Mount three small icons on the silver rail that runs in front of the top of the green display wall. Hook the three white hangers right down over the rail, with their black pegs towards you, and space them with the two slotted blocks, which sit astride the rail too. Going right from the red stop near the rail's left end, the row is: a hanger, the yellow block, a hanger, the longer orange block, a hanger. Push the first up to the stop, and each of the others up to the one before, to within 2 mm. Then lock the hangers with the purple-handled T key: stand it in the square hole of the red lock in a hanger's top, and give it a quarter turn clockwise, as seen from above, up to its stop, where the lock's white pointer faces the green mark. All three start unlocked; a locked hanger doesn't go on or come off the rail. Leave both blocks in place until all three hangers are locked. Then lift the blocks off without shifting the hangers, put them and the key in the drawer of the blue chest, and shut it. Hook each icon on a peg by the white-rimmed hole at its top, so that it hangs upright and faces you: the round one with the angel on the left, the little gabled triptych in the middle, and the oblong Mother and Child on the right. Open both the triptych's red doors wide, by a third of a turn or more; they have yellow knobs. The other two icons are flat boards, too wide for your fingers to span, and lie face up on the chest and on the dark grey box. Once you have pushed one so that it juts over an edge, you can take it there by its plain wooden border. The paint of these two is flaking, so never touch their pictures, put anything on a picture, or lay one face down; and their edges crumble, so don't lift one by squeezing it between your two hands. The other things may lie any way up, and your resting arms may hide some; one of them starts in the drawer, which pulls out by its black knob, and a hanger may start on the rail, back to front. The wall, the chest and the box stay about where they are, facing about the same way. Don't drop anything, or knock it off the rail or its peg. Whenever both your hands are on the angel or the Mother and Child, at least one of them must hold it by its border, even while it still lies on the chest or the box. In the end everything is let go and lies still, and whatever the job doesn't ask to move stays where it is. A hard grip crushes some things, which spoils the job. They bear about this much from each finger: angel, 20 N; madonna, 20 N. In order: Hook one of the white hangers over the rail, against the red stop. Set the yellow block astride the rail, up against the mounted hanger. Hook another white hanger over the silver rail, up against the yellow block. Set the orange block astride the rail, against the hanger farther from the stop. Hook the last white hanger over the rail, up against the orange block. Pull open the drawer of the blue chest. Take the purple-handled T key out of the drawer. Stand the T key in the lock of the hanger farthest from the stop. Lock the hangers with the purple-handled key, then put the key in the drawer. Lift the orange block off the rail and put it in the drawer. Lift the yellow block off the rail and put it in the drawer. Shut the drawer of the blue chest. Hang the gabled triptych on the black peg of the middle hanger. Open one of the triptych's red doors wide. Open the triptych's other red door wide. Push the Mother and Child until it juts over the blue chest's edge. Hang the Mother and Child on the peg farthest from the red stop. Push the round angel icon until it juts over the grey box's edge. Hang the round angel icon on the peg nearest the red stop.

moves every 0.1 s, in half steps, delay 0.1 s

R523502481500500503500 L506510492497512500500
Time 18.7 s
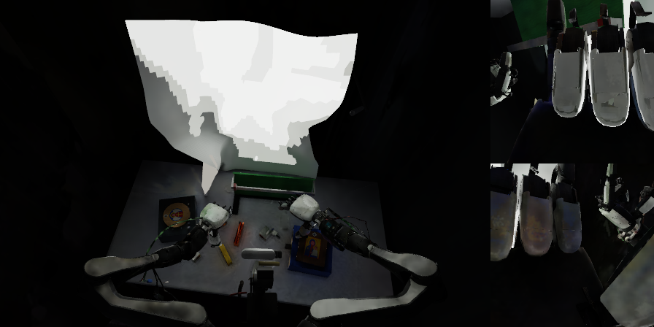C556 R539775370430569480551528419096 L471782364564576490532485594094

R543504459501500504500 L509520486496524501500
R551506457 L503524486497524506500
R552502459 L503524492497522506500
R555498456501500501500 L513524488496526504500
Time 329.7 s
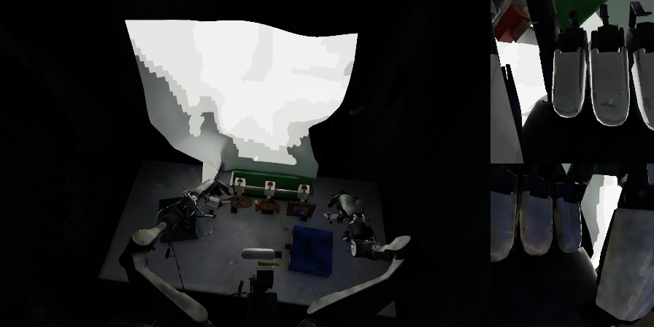C556 R580780383419544538465515408022 L476785399598483487514507599019

L500502500500500500506
L500502500500500500505
L500500500500500500505
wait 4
L477504502
L456508506
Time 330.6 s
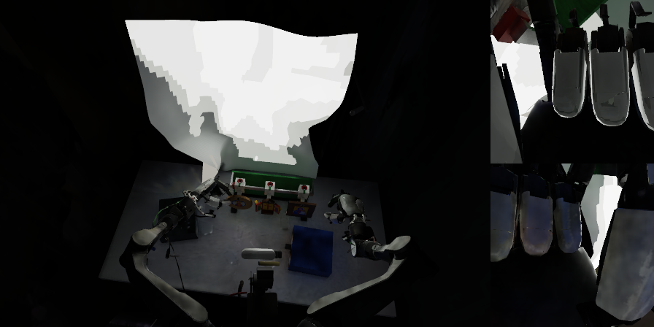C556 R580780383419544538465515408022 L476785399598482487514507599022

L439506508
L439502508
L452498507
L460494508
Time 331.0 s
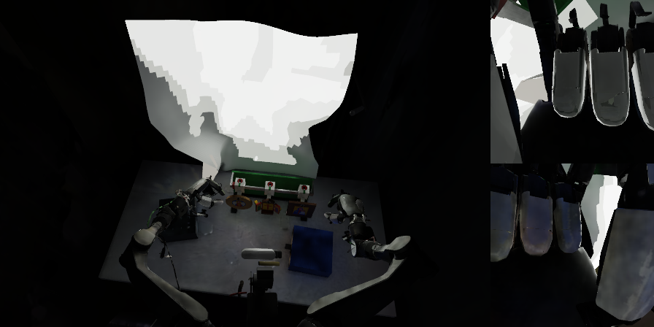C556 R580780383419544538465515408022 L467786400597481487514507599022

L466492505
L470492504
L473494504
L477494505
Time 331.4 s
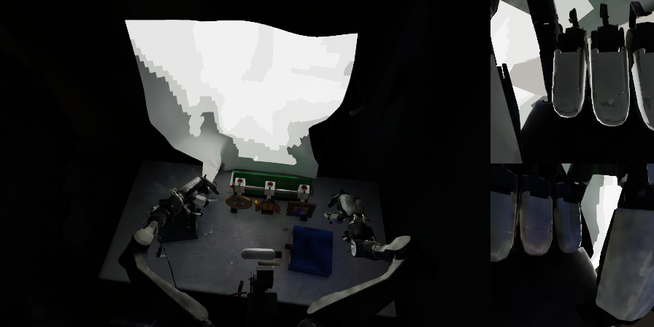C556 R580780383419544538465515408022 L462785401597481487514507599022

L479494504
L479494504
L480494502
L483496502
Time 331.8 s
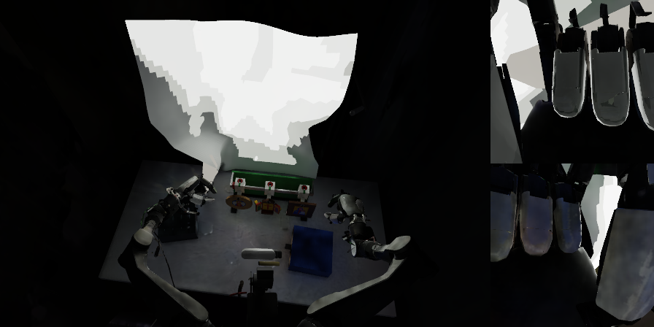C556 R580780383419544538465515408022 L459784401597481487514507599022

L489496503
L494498503
L496498501
hold
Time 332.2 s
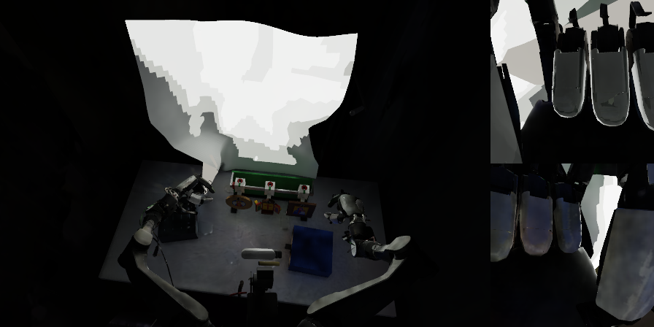C556 R580780383419544538465515408022 L457783402598482487514507599022

hold
hold
hold
hold
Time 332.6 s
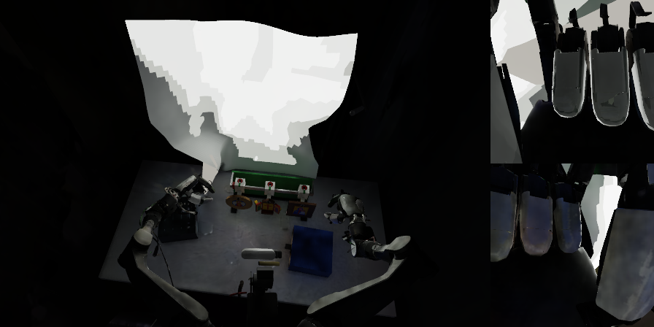C556 R580780383419544538465515408022 L457783402598482487514507599022

hold
hold
hold
hold
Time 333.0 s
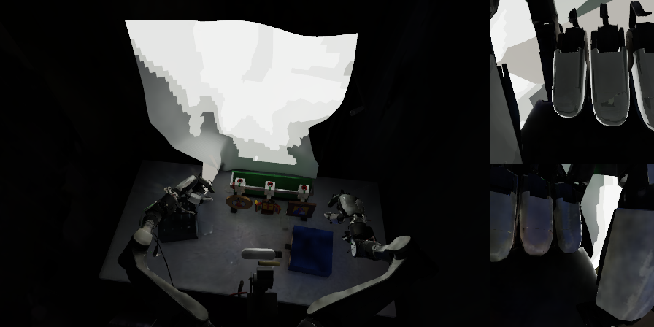C556 R580780383419544538465515408022 L457783402598482487514507599022

hold
hold
hold
hold
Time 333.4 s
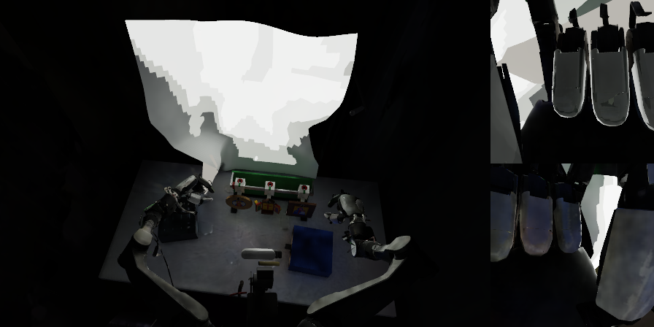C556 R580780383419544538465515408022 L457783402598482487514507599022

done
